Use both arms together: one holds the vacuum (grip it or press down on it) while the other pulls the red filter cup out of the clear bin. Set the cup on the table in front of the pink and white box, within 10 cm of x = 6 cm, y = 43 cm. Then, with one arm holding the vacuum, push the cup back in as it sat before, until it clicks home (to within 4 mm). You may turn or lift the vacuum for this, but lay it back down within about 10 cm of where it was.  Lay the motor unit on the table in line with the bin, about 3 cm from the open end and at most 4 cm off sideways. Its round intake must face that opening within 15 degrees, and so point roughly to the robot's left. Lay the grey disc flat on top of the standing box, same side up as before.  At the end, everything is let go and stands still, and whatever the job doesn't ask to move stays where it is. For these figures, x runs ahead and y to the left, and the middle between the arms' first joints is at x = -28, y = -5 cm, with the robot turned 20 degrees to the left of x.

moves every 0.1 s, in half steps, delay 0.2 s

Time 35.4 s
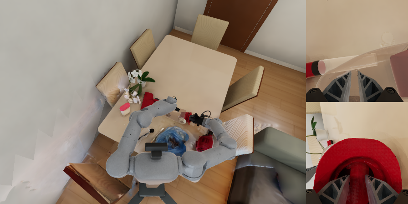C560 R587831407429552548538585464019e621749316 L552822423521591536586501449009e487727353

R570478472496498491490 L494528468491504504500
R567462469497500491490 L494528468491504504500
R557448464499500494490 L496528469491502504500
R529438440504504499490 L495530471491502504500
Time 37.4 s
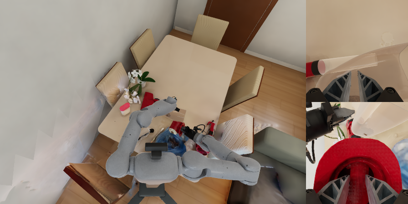C560 R558806372435545562537589474019e630727283 L552822423520591536586501449009e486727353

R376510512503498505490 L495530471493504503500
R374512514503496505490 L494530468491504504500
R374516514503496505490 L494528468489502504500
R375516516 L494528468489502504500
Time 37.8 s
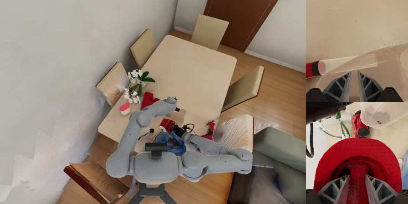C560 R535808378437541566534591476019e628737300 L552822423521591537586501449009e486727354

R376518520502496502490 L495528471491502504500
R378514525504496503490 L495530471491504504500
R376516520504496503490 L495530471491504504500
R376516520504496503490 L495530471491502503500
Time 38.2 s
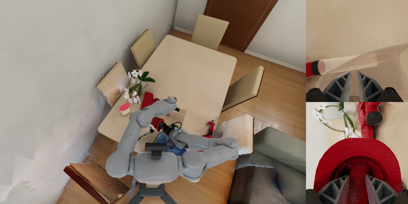C560 R515811383437539567533592477019e620748318 L552822423521591536586501449009e486727354

R375516518504496503490 L495530471491502503500
R375514516504498503490 L495532471491502503500
R374514514504498503490 L495532471491502504500
R374516510 L495532471491502504500
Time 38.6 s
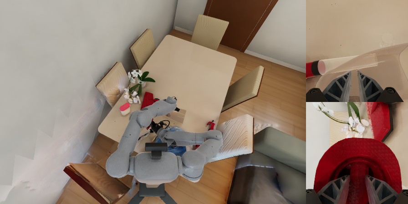C560 R493814389437536568532593480019e604760333 L552822423521591536586500449009e486727354

R377516508504496503490 L496532469491502504500
R377514508e393546517 L494530468491502503500
R377514508 L494530468491502503500
R377514504502498502490 L494530468491504504500
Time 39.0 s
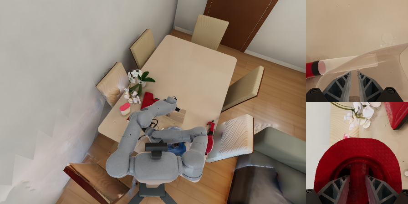C560 R470817393436534569531593482019e584769341 L552822423521591536586501449009e486727353

R380514503 L494528468491504504500
R388518502504496503490 L494528468491504504500
R396520501 L494528468491502504500
R421534500 L495530471491502504500
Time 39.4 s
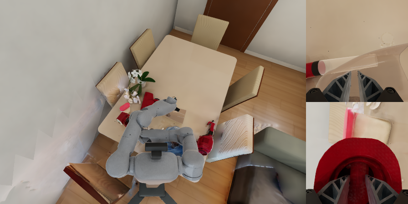C560 R448820396436533569530594484019e563775342 L552822423521591536586501449009e486727354

R436540496 L495530471491504504500
R464550496 L495530471491504504500
R483550493 L495530471491502504500
R495534493 L495530471491502503500
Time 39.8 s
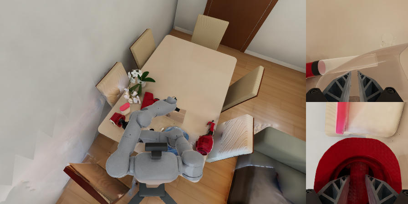C560 R433828398435531569529594485019e547778338 L552822423521591536586501449009e486727354

R495514493 L495532471491502503500
R493502493 L495532471491502503500
R495500493 L495532471491502504500
R495500493 L494532468491502504500
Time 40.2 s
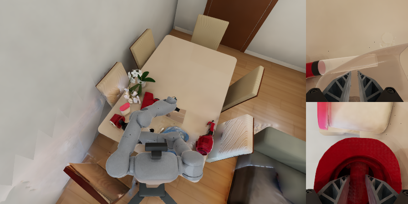C560 R433832398435532569529594484019e544780336 L552822423521591536586501449009e486727354

R497500495 L494530468491504504500
R497500495 L494530468491504504500
R496500497 L494530468491502503500
L494530468491502503500
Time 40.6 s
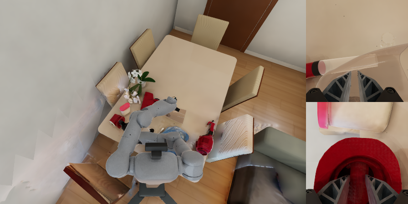C560 R433832397435532569530594484019e544780336 L552822423521591536586501449009e486727353

L494528468491502504500
L494528468491504504500
L496528469491504504500
R502506498 L496528469489504504500
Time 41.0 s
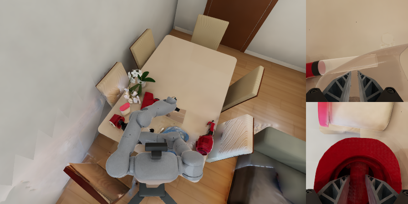C560 R433832397435532569530594485019e544780336 L552822423521591537586501449009e486727354

R501508496498502498490 L494528468489502504500
R501510496 L495530471491502504500
R499510496496502499490 L495530473493502505500
R500508498 L495530473493502503500
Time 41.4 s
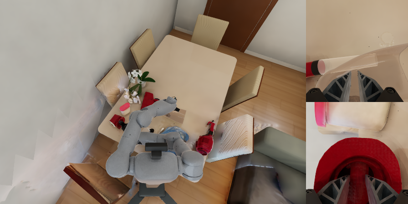C560 R433834396436533569530594484019e543780336 L552822423521591536586500449009e486727354

R500506498 L495530473491502503500
R502508500 L495530471491504504500
R500508500 L495530471491504504500
R500506502 L495530471491502504500
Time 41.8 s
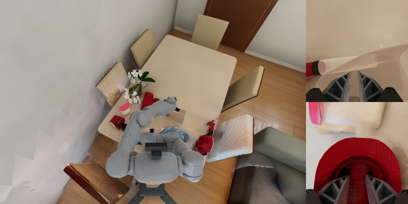C560 R433835396436534569531594483019e543781335 L552822423521591536586501449009e486727354

R500508500 L495530471491502503500
R502508500 L495532471491502503500
R500500500 L495532471491502504500
R500500500500500500490 L493532470491502504500
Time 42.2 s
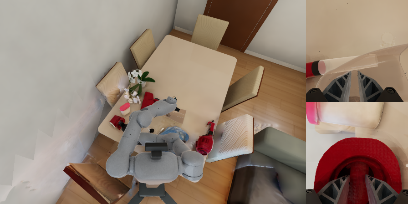C560 R433836396436533569530594483019e542781334 L552822423521591536586501449009e486727353

L494530468491504504500
L494530468491504503500
R500500500500500500514 L494530468491502503500
R500500500500500500506 L494530468491502504500
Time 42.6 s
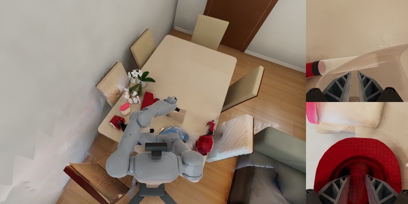C560 R432836396436533569530594483019e542781334 L552822423521591536586501449009e486727353

L494530468491502504500
L494530468491504504500
L496530469491504504500
L494528468491502504500
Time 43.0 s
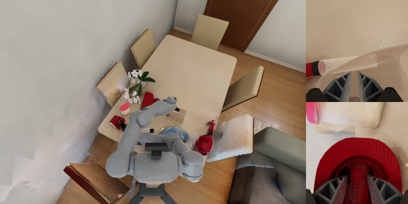C560 R432836396436533569530594483025e542781334 L552822423521591537586500449009e486727354

L494528468491502504500
R509498496 L495530471491504504500
R516496489 L495530471491504504500
R528496483 L495530471491502504500
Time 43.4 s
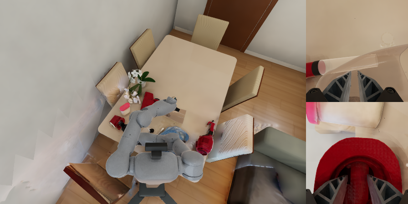C560 R432836396435533569530594483025e543781334 L552822423521591536586501449009e486727354

R533494477 L495530471491502504500
R531486475500500500507 L495530471491502504500
R525480472500500500507 L495530471491502503500
R515488484 L495530471491502503500
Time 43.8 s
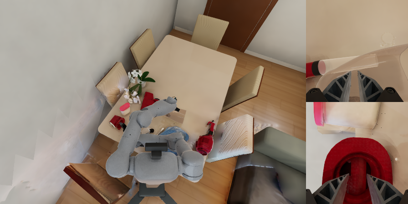C560 R437834391435533569530594483026e548782335 L552822423520591536586501449009e486727353

R507498495 L495532471491502503500
R504500503 L494532468491504504500
L494532468491504504500
L494532468491502504500
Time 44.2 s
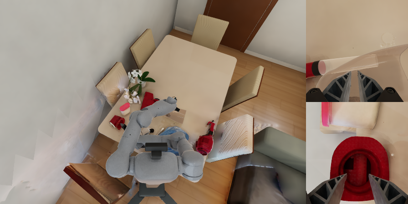C560 R439832388435532569529594483031e553782336 L552822423521591536586501449009e486727354

L494532468491502504500
L496532469491502504500
L496530469491502504500
L494530468491504503500
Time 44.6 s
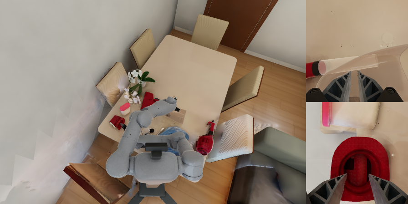C560 R439832388435533569530594483031e553782336 L552822423521591537586501449009e486727354

L494530468491504503500
L494530468489502504500
L494530468489502504500
L495530471491502504500
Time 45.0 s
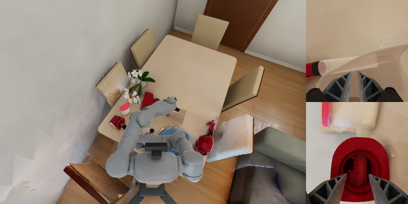C560 R439832388435533569530594483031e553782336 L552822423521591537586501449009e486727354

L495530471491502504500
L495532471491502504500
L495532471491502503500
L496532469491504503500
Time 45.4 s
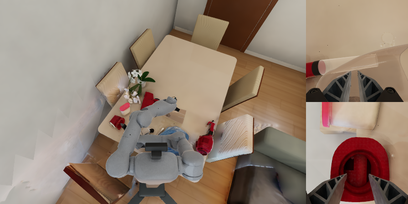C560 R439832388435533569530594483031e553782336 L552822423521591536586501449009e486727354

L496532469491504504500
L494530468491502504500
L494530468491502504500
L496530469491502504500
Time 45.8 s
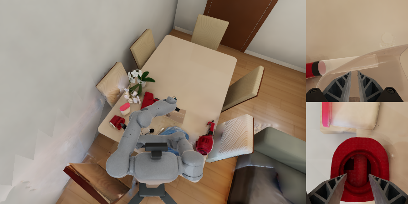C560 R439832388435533569530594483031e553782336 L552822423521591536586501449009e486727354

L496530469491504504500
R492506509 L494530468491504504500
R484510520502496498500 L494528468491502503500
R478508520 L496528469491502503500
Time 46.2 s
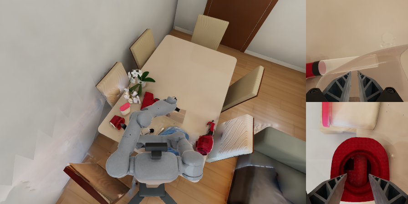C560 R439832389435533569530594483031e552782336 L552822423521591536586501449009e486727353

R480506521 L496530469491502504500
R478504518 L496530469491504504500
R479506516 L496530469491504504500
R482506511 L496530469489502504500
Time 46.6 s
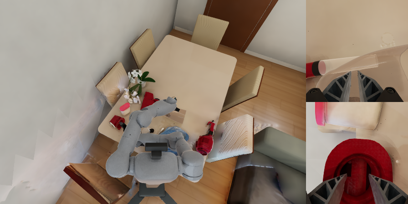C560 R436834393435533568531594485031e548781336 L552822423521591537586501449009e486727354

R486504508 L496530469489502504500
R490504508 L495530471491502503500
R490504508 L495532471491504503500
R493502503500502502493 L495532471491504503500
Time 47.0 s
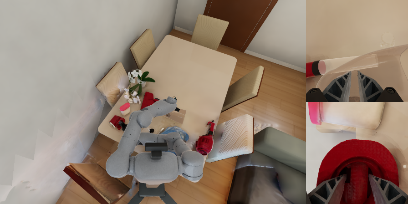C560 R433836396435533568531594485031e544781335 L552822423520591536586501449009e486727353

R494500499500502502493 L494532468491502504500
R496500497 L494530468491502504500
L494532468491502504500
L494532468491502504500
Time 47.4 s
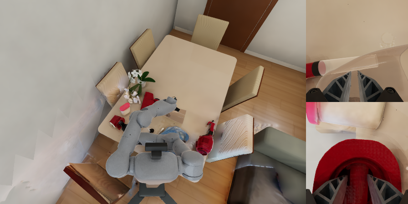C560 R433836396435532569531594485025e542781334 L552822423521591536586501449009e486727354

L494530468491502504500
R498500500500500502476 L496530469491504504500
R498500500500500500476 L496532469491504504500
R500500500500500500482 L494532468491502504500
R500500500500498500482 L494532468491502504500
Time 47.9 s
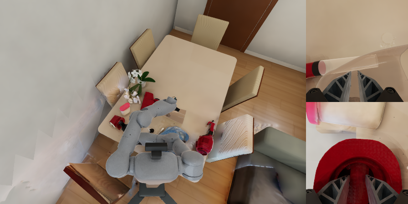C560 R432836396435532569530594485019e542781334 L552822423521591536586501449009e486727354

R500500500500498500482 L496532469491502504500
L496532469491504504500
L496532469491504503500
L494530468491502503500
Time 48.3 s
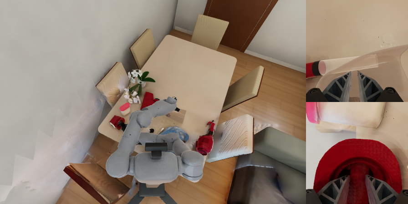C560 R432836396434532568530594485019e542781334 L552822423520591537586501449009e486727353

L494530468489502504500
L494528468489502504500
L496530469491502504500
L495530471491502504500
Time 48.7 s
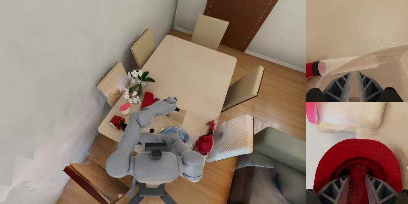C560 R432836396434532568530594485019e542781334 L552822423521591536586501449009e486727354

L495530471491504504500
L495530471491504503500
L495532471491502503500
L496532469491502503500
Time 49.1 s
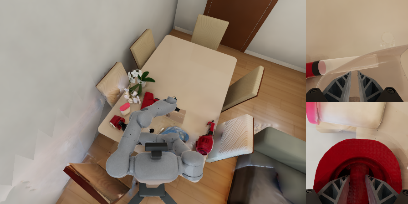C560 R432836396434532568530594485019e542781335 L552822423521591536586501449009e487727353

R502476498 L496532469491502504500
R504452499 L496532469491502504500
R520430500 L496532469491502504500
R538426501 L494532468491502503500
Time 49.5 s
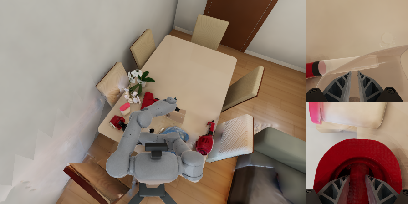C560 R433834396435533568531594484019e545780336 L552822423521591536586501449009e486727354

R573444499500502500490 L494532468491502503500
R598462496 L494530468491504504500
R615480494498504500490 L494528468489504504500
R619486493496504497490 L494528466489504504500
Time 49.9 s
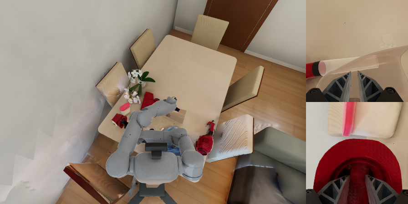C560 R442821394434533568530594484019e558776342 L552822423521591537586501450009e486727354

R621486494 L494528468491502504500
R619482493498502498490e615480472 L494528468491502504500
R619484491498502498490e613478462 L496530469491502504500
R622488488496504499490 L495530471491504504500
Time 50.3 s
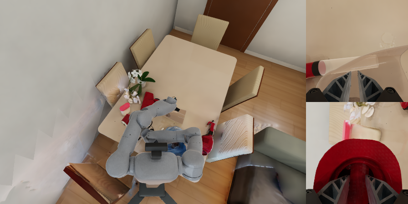C560 R467817391435535568532593483019e583771340 L552822423521591536586501449009e486727354

R621486485496504499490 L495530471491504504500
R619486483496504497490 L495530471491502504500
R620486479496502497490 L495530471491502503500
R620484479496502497490 L495530471491502503500
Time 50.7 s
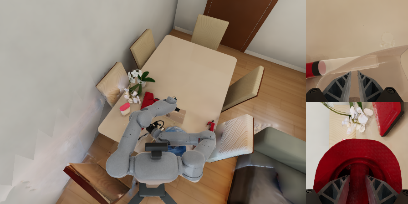C560 R490814387436537567532592479019e603764330 L552822423521591536586501449009e486727354

R620486477496502497490 L496532469491502503500
R618486475496502497490 L496532469491502504500
R620486475495502495490 L494530468491502504500
R620484475 L494530468491504504500
